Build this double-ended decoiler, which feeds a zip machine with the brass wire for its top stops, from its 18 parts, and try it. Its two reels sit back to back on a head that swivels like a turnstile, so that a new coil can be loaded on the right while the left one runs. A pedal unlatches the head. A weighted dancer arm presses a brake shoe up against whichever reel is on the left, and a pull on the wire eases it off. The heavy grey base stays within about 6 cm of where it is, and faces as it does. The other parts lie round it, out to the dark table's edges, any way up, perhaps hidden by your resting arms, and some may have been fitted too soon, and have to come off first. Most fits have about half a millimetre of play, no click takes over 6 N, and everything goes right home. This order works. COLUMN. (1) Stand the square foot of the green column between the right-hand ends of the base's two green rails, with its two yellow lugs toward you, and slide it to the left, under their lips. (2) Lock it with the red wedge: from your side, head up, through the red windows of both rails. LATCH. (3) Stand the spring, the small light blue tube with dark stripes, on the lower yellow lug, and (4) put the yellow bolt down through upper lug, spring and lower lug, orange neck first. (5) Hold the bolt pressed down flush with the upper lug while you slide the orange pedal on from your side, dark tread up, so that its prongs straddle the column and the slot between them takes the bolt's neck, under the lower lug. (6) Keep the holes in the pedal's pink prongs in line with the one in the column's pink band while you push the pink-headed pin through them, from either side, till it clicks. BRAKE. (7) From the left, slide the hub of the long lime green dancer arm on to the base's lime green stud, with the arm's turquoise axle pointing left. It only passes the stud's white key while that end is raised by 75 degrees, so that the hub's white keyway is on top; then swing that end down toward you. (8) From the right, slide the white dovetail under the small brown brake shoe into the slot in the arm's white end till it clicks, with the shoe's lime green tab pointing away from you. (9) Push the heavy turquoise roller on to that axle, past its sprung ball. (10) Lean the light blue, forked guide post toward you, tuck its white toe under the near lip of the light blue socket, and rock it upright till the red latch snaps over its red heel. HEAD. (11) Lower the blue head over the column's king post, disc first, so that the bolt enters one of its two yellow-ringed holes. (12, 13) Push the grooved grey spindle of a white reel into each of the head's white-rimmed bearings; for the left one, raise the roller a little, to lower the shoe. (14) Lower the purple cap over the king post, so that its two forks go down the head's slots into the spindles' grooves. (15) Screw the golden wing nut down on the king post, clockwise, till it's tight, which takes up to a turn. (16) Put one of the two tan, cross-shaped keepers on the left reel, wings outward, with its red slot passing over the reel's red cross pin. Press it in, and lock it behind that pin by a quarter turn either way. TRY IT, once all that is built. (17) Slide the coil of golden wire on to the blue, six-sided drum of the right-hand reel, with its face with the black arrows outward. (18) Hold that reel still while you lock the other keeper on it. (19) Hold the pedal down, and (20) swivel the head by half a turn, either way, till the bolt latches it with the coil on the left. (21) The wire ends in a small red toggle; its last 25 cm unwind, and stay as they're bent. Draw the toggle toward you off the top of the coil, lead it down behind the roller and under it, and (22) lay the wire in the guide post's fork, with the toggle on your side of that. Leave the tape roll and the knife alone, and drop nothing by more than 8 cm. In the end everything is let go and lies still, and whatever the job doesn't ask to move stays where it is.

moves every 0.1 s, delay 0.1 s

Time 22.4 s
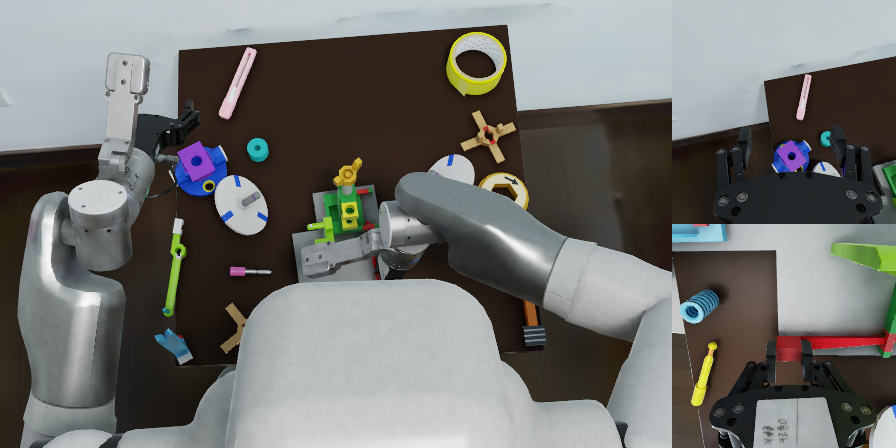C574 R517816319487599494487504599022e591725287 L443750363507559581599502490070e424740238

R499501509
R498501510502500500490
R499500511
R499500511
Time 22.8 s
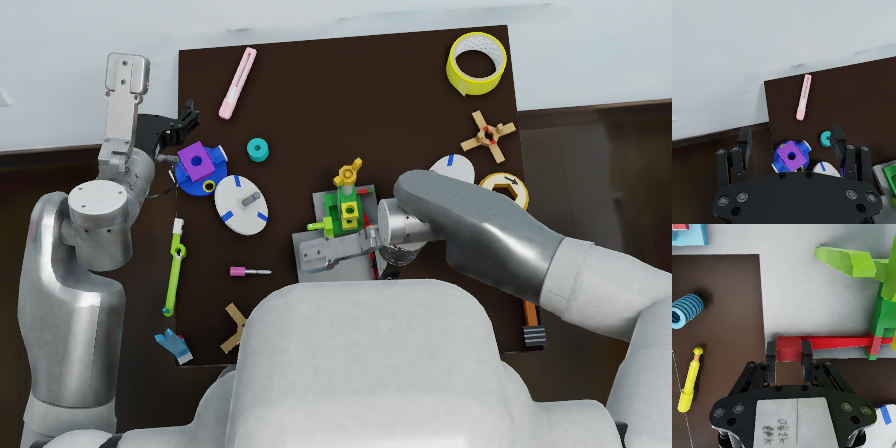C574 R516817322487599497487502599022e590726287 L443750363507559581599502490070e424740238

R500500512
R500500512
R499500513
R499500513
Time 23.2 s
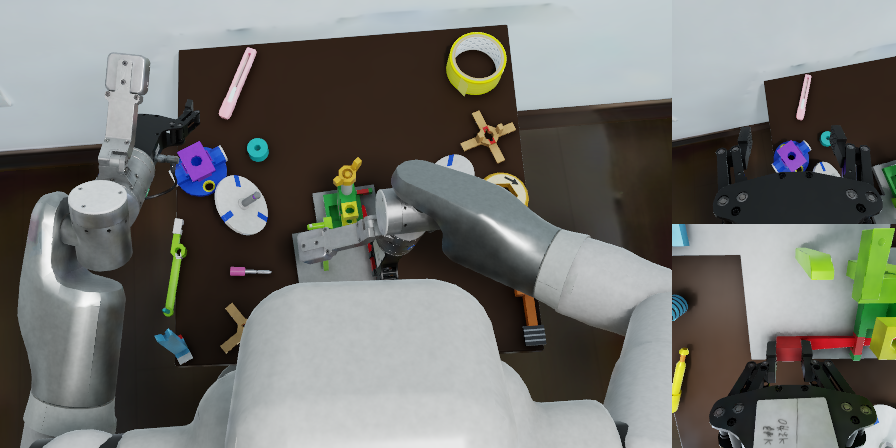C574 R516817326487599497487501599022e588725289 L443750363507559581599502490070e424740238

R499499512
R499499512
R500500508
R499500508
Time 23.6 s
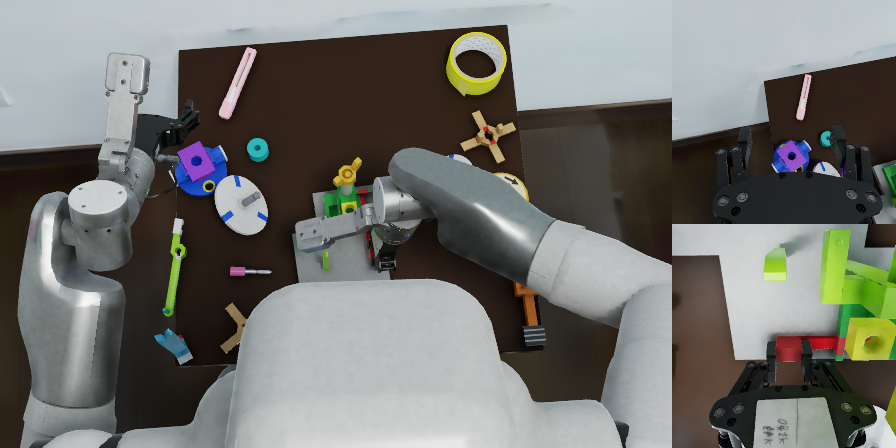C574 R515817330487599497487501599022e586725291 L443750363507559581599502490070e424740238

R499499508
R499499508
R499499508
R499499509
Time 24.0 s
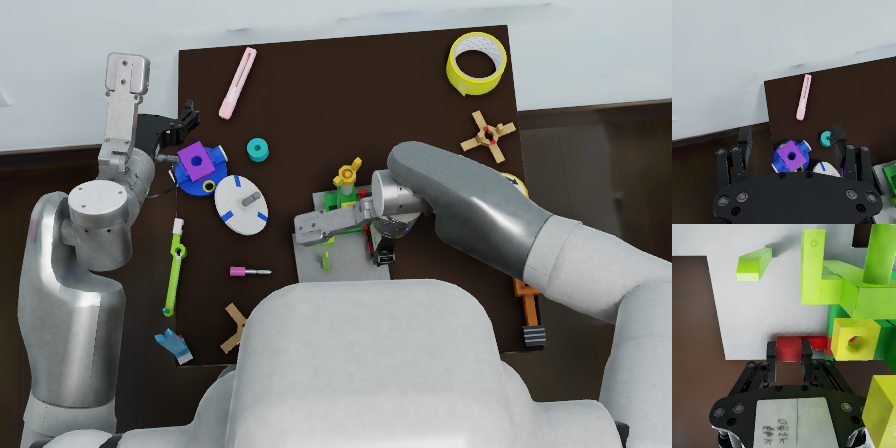C574 R515817332487599497487501599022e585725292 L443750363507559581599502490070e424740238

R499500509
R499500505
R500499503
R500499502
